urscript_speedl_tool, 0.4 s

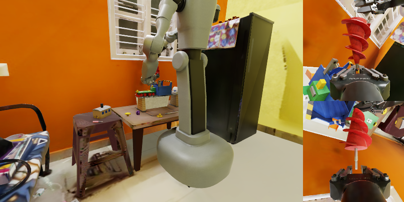R -3 -44 1528, -65 75 14, -47 -25 -84, 25. L 71 113 1434, 35 3 94, 78 -56 -27, 10. Camera 450, 0 25 97, 100 -1 0

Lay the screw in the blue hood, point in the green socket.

speedl(in_tool([0.000, 0.000, 0.021, 0.00, 0.00, 0.00]), a=5) # right
rq_move(194) # right
speedl(in_tool([0.000, 0.000, 0.000, 0.00, 0.00, 0.00]), a=5) # left
rq_move(255) # left
